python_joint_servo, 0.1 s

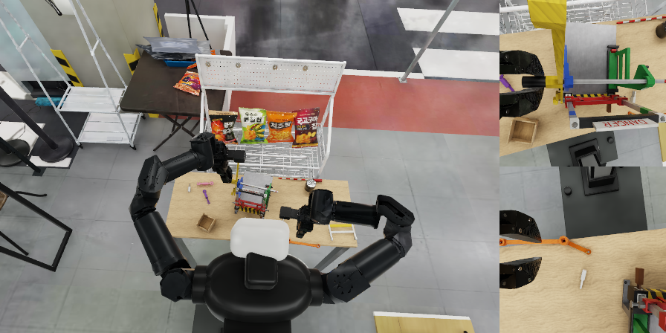R joints -97 -59 112 -133 -60 71 16, 306 -216 107, 0 8 -100, 99 -14 -1, 24. L joints 74 147 66 -84 41 29 -63, 514 120 223, -10 -25 -96, -98 21 4, 18. Camera -125 42 1408, 52 -1 -85, 2 -100 3
right.servo_j([-1.689, -1.035, 1.958, -2.328, -1.051, 1.241, 0.276])
right.gripper.move(0.024)
left.servo_j([1.293, 2.565, 1.156, -1.460, 0.708, 0.507, -1.107])
left.gripper.move(0.018)

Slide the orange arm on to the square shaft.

right.servo_j([-1.618, -0.975, 1.939, -2.315, -1.110, 1.291, 0.164])
left.gripper.move(0.000)
